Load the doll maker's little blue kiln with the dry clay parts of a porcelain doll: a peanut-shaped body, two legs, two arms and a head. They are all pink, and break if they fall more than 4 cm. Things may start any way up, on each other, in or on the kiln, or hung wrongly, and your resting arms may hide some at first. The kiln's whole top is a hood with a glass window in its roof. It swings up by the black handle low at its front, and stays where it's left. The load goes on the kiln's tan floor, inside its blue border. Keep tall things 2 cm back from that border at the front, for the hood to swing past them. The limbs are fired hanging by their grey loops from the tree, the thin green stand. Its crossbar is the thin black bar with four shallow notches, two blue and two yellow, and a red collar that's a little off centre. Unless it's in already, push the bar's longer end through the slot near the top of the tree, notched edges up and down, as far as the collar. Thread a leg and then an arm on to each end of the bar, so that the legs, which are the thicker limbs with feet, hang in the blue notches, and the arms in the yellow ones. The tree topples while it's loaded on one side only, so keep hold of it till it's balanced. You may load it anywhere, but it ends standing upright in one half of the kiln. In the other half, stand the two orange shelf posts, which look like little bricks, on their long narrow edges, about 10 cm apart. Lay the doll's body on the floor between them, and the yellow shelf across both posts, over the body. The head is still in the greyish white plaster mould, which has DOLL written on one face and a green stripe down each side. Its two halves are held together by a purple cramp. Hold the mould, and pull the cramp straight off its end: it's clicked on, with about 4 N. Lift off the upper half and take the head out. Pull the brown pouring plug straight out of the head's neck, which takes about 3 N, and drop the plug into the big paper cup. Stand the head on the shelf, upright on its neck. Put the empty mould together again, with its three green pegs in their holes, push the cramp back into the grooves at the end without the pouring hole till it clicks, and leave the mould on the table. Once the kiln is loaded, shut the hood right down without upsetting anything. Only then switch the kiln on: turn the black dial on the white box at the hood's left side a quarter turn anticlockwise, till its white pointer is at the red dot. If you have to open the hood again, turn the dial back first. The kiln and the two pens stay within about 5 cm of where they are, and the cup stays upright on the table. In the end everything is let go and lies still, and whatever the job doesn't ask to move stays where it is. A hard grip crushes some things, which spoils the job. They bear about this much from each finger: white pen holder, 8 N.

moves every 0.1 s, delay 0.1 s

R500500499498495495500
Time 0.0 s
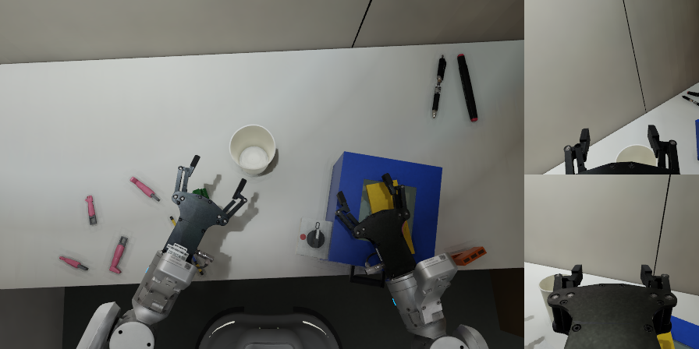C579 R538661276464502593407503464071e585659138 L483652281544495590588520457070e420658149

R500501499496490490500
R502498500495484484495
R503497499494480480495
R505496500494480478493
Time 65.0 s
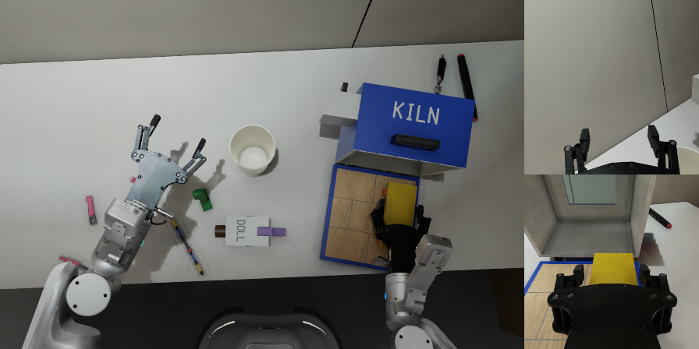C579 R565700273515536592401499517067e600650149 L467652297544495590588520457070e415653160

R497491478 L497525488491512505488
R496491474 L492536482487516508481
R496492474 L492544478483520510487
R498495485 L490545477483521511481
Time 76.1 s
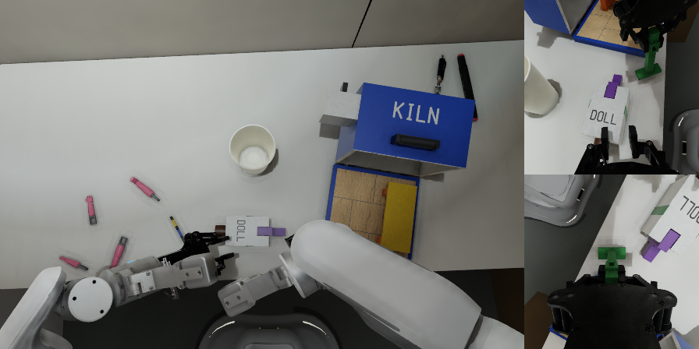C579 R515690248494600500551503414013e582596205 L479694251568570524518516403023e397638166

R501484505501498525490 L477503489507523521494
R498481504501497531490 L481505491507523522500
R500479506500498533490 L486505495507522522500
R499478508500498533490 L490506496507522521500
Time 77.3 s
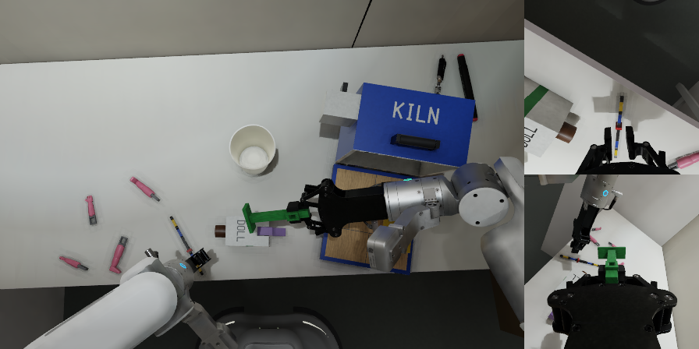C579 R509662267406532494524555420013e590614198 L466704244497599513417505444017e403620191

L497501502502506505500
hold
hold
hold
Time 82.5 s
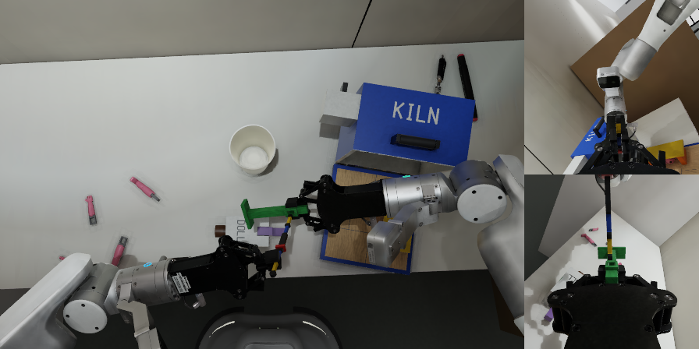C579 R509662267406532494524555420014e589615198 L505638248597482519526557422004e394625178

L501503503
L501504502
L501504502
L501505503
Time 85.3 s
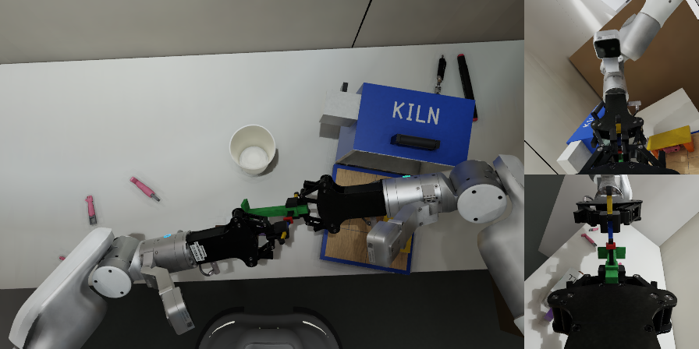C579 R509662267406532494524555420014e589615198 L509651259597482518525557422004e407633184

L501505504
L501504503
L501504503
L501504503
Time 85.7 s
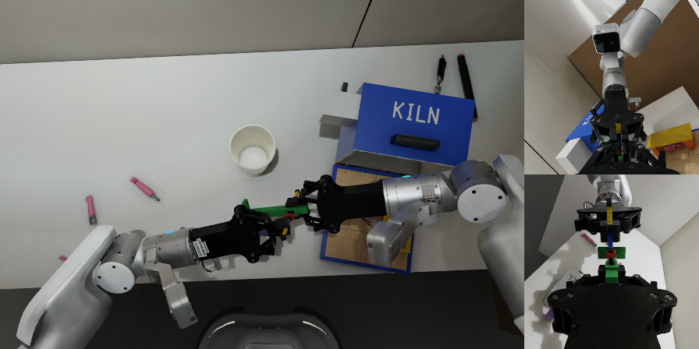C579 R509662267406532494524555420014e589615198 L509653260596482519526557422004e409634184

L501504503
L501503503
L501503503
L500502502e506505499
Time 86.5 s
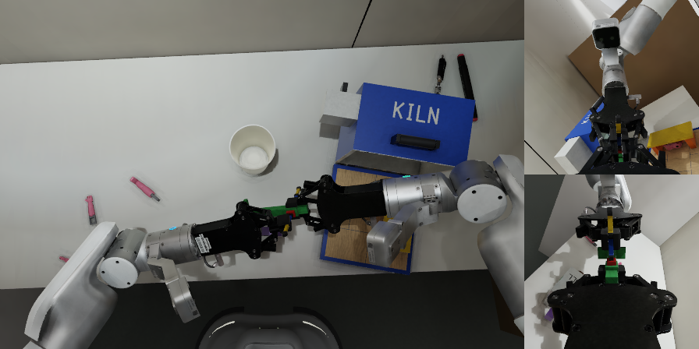C579 R509662267406533494524555420014e589615198 L510654261597482519526557422004e412636185

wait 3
L500501501500500500514
L500501501501500500509
L500500500501500500506
L501497499
L501498499
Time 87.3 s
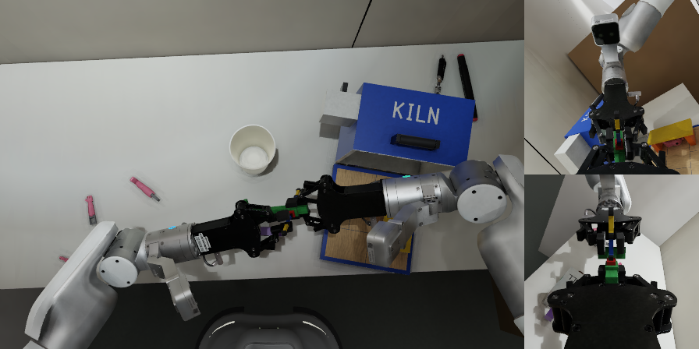C579 R509662267406532494524555420014e589615198 L510655262597482519526557422013e412636185

hold
L487502497
L473505495
R503505500501499494490 L459515495492494505500
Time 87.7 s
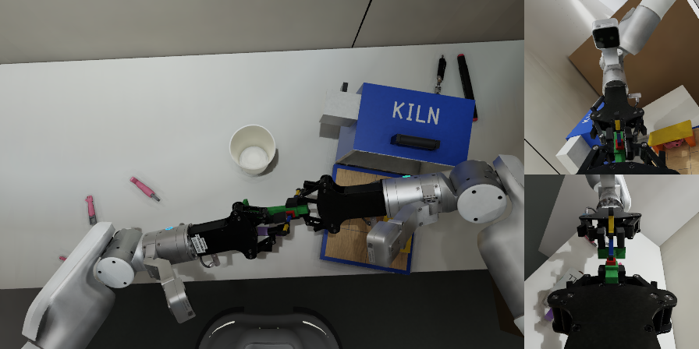C579 R509662267406532494524555420014e589614198 L505655261596481519526558423013e407635182

R506511500501499488490 L454522494484489509500
R511516501502500479490 L455524492480486512500
R514520500503499473490 L461524492478484513500
R514518500503498472490 L463523492477484513500e464478465
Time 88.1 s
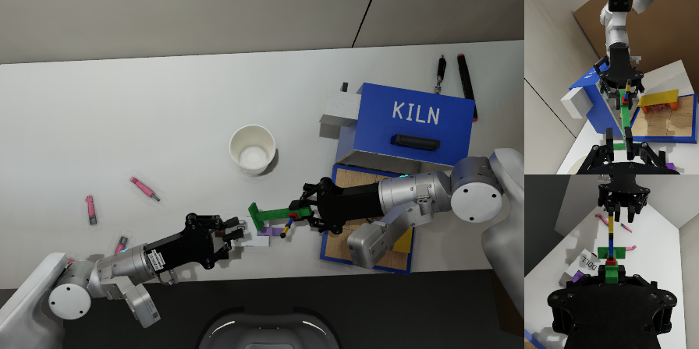C579 R513670266419558494540548422014e591608199 L486665260591505541536539415013e392629170

R514519501503499471490 L463524491476484513500e471477470
R514520501504499471490 L462522493477483513505
R511519500503498472490 L463523493477484514505
R512519500503498472490 L463522493477484514505
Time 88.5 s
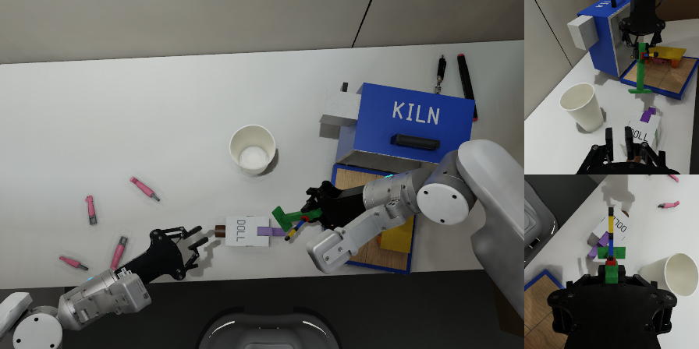C579 R520679267450587496558530424014e588599202 L470677257574540554552516416017e381619160

R512520500503498471490 L463520495478484514500
R511519500502498473490 L463520496478484514500
R510517500502498475490 L463520497478484514500
R509513502502499481490 L462520497478484513500
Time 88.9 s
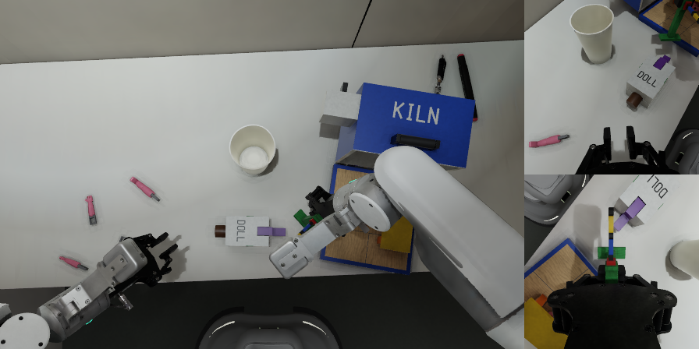C579 R525687266487599499567507426014e578595206 L453687254549572549570501428019e379615160

R506509501502499487490e476492506 L463520497478484513500
R505505502501500493490e486491503 L462520498477483514500
R504500503501500497490 L464520499477483514500
R502499503 L464520500479484513505
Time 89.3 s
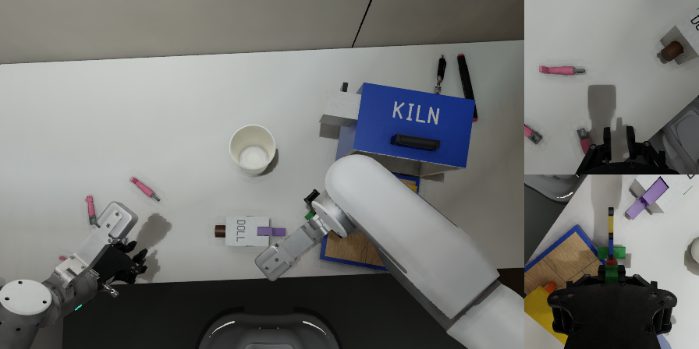C579 R526690266499600500568501427014e571593208 L437697251522594528586495449019e383615167

L464520499479484513505
L472515500484487510500e511471539
Re496493501 L473509503489491510500e510472532
Re496493501 L483503504495496506500
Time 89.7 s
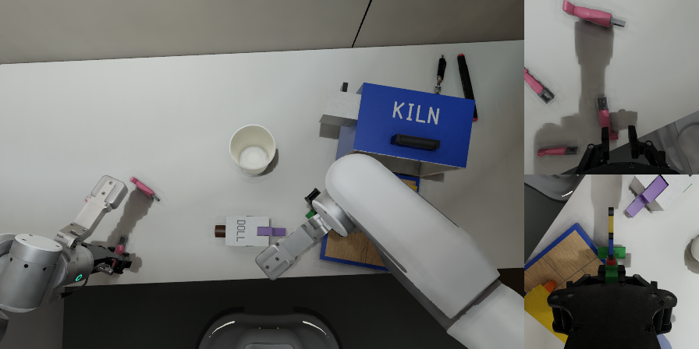C579 R526690266498600500568501426014e571592208 L426703250506600506595496468023e388613178

R502499501 L494501503
hold
hold
hold
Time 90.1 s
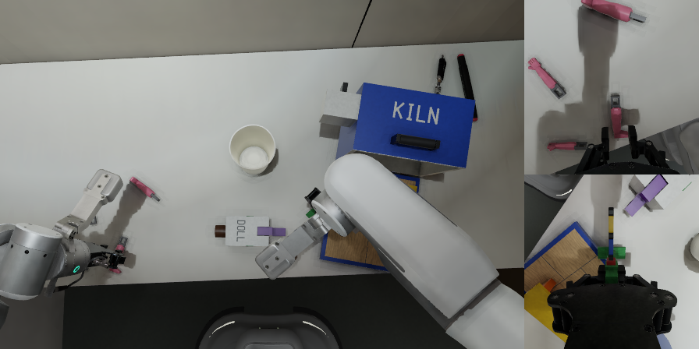C579 R526690267499600500568501427014e570591208 L425704251504600505595498468023e389610181

hold
hold
hold
hold
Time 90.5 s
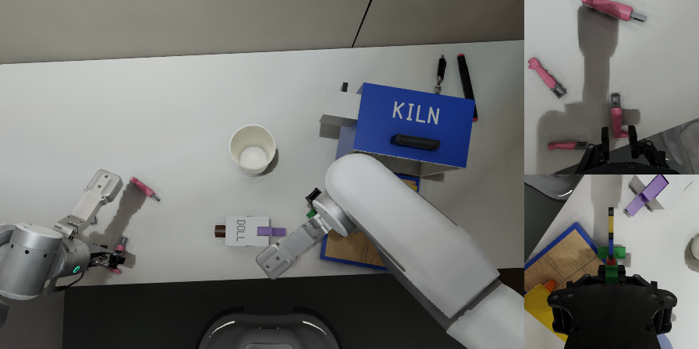C579 R527690267499600500568501427014e570591208 L425704251504600505595498468023e389611182

L500507500
L500514501
L501522500
L501527500498499500500e510499512
L501523499e509495513
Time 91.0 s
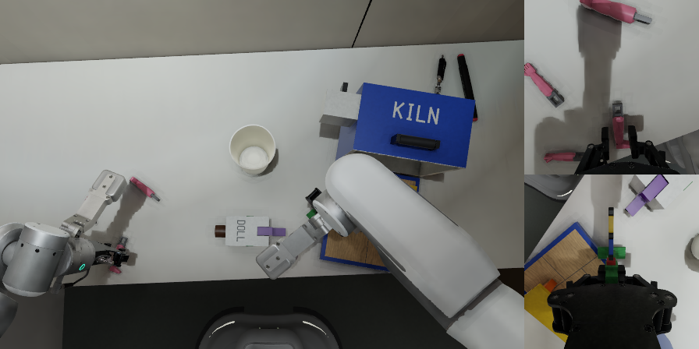C579 R527690267499600500568501427014e570591208 L426712251505600504595497468023e391612183

L498514502
L499506502500500500482
L500502500500500500482
L499501499500499500490
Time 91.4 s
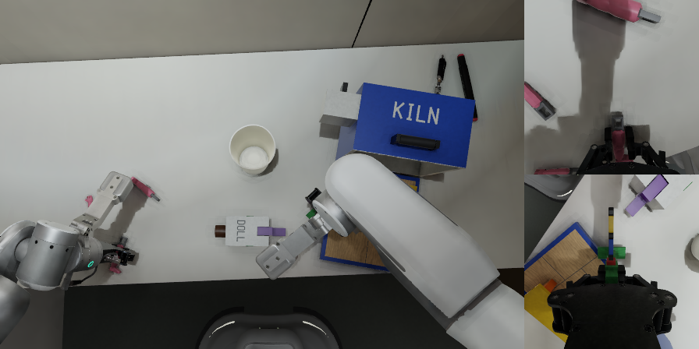C579 R526690267499600500568501427014e570591208 L425715252504600504595497468014e393611186

L499501500500499500492
L500501499500500500492
L500501499500500500492
L504487499502500499490
L508473499504501498490
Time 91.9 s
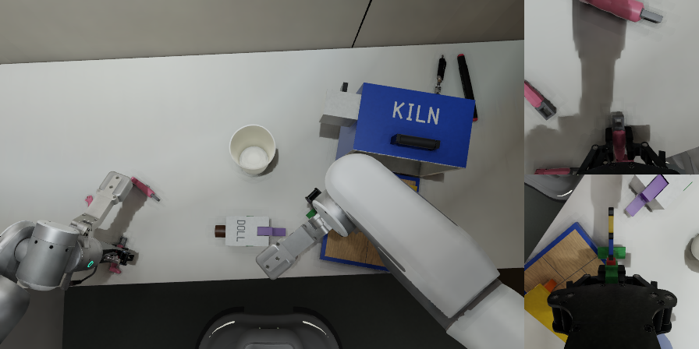C579 R526690267499600500568501427014e570591208 L425714251504600504595497469014e391610184

L530467501514504492490e478482481
L550467502522506486490e475486472
L557470494524508485490
L558471493524508484490
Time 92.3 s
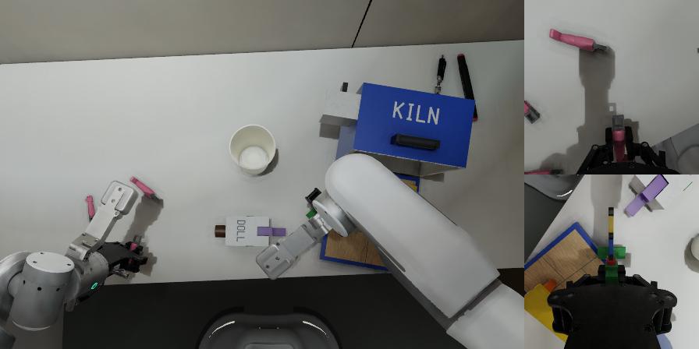C579 R526690267499600500568501427014e570591208 L442701253520593532592493461014e384607176

L559475492523508484490
L557478493523507485490
L557486491523508484490
L557493490523508484490
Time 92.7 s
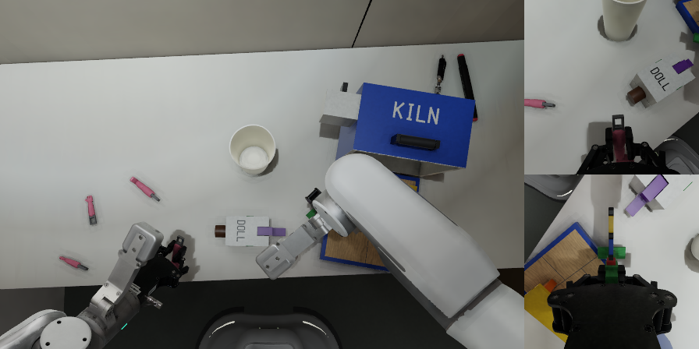C579 R526690267499600500568501427014e570591208 L466690253544567559585490447014e382611170

L557503490522507485490
L557509490522507485490
L555513491522507485490e531551506
L555516492522507486490e541555504
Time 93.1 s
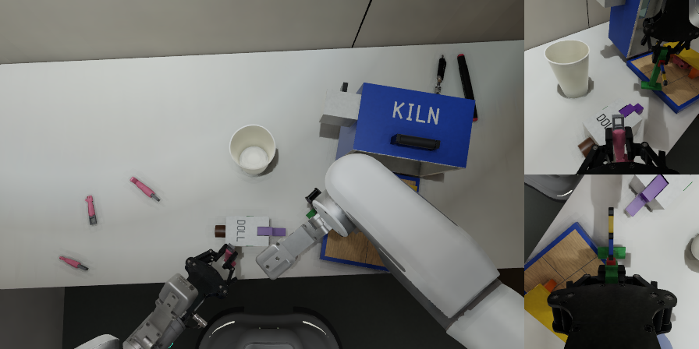C579 R526690267499600500568501427014e570591208 L490689251563530571576494435014e391625172

L552515496520505486490
L549513500518504488490
L534509508511502493490
L521506513504500498490
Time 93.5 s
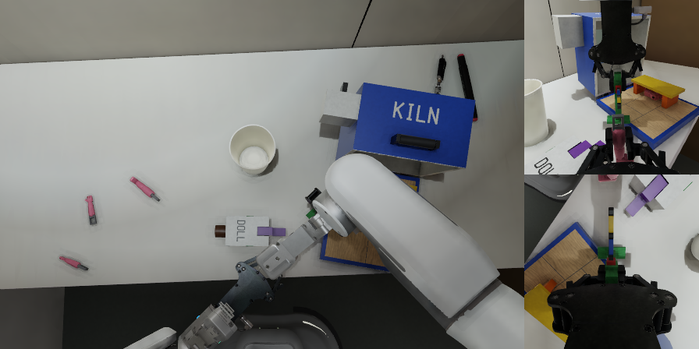C579 R526690267499600500568501427014e570591208 L510694250571501570570499429014e407641175

L508500511
L503498505
L500498503
L500498502
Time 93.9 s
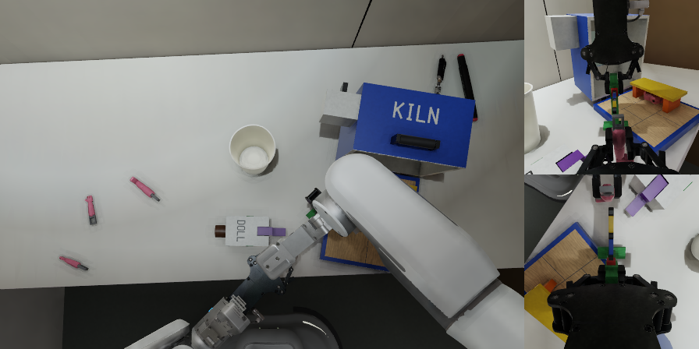C579 R526690267499600500568501427014e570591208 L512694252571500571571500429014e412644176

L500498502
L500498502
L500498502
hold
hold
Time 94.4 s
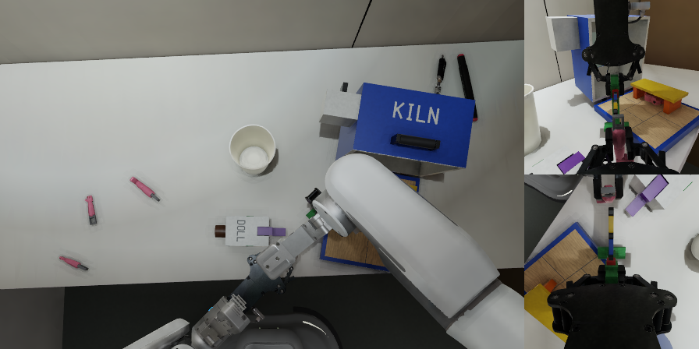C579 R526690267499600500568501427014e570591208 L512694253571500571571500429014e412643176

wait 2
L501500502499501500490
L502500503499502501490
L503500504
L502500504500502501490
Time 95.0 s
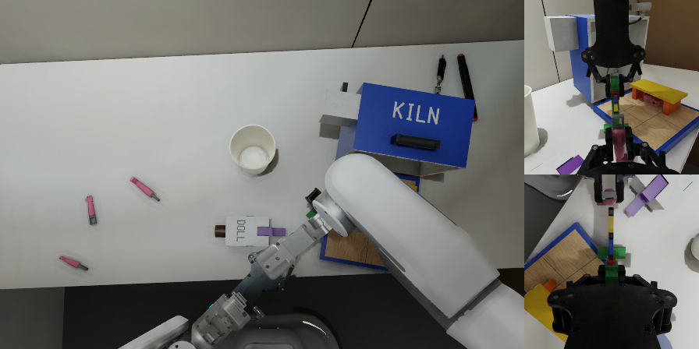C579 R526690267499600500568501427014e570591208 L513694254572501570570500428014e412643177

L502501502
L500501502
L502501501
L502501502
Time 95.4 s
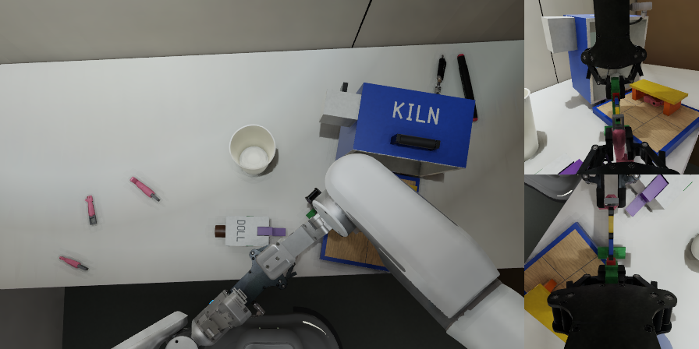C579 R526690267499600500568501427014e570591208 L513694255573501569569500427014e413643178

L503501502
L503501503
L504501503
L504501504
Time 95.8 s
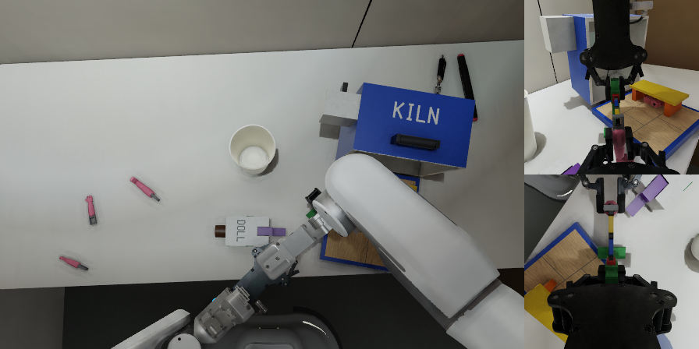C579 R526690267499600500568501427014e570591208 L515694256573501568568500427014e414643178

L505501504
L505500505
L504500504
L504500504
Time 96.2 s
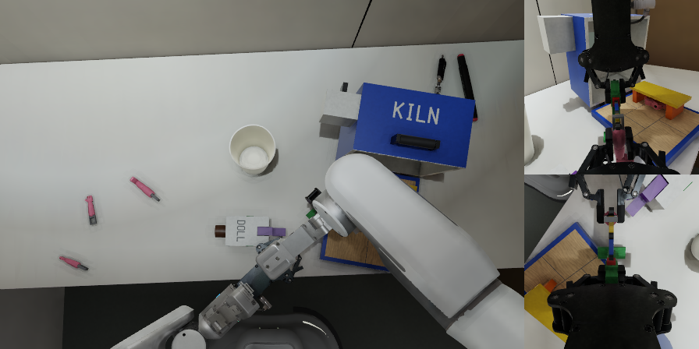C579 R526690267499600500568501427014e570591208 L517693258573501568568500427014e416643179

L505501505
L504501504
L504501504
L505501504
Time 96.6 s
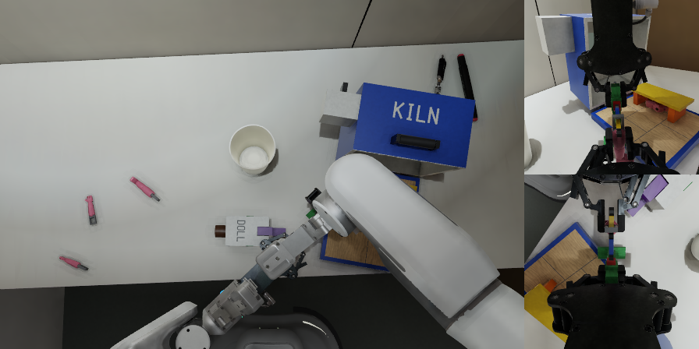C579 R526690267499600500568501427014e570591208 L518694259573501568568500427014e418644180

L504500504
L504501504
L505501505
L505501504
